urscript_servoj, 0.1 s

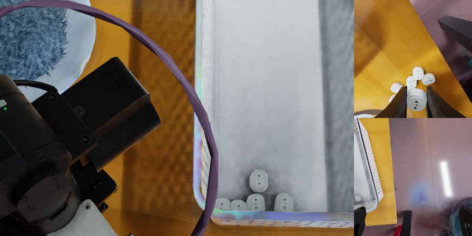R joints -12 75 90 -79 -6 -12, 273 -270 300, 45 1 -89, 2 -100 0, 90. L joints -35 66 40 -63 -1 85, 136 139 84, 2 1 -100, -87 49 -1, 18. Camera 25 -6 770, 33 10 -94, 29 -96 0
servoj([-0.2178, 1.3033, 1.5659, -1.3841, -0.1070, -0.2139]) # right
rq_move(0) # right
servoj([-0.6095, 1.1560, 0.6963, -1.0981, -0.0191, 1.4754]) # left
rq_move(204) # left

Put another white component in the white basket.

servoj([-0.6645, 1.2261, 0.8960, -1.2699, -0.0200, 0.9406]) # left
rq_move(241) # left
